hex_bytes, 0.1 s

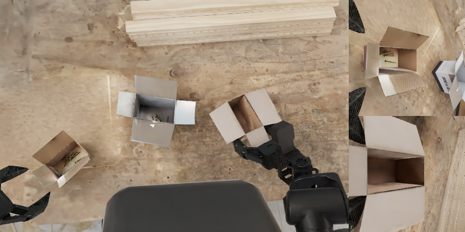R 278 888 217, -30 71 64, 90 0 43, 86. L -320 849 59, 48 71 51, 74 -1 -68, 90. Camera 939, 5 96 28, 100 -6 0

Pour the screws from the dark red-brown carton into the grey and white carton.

80080C73A7FF7F57F71268037FC8A08008008000F2
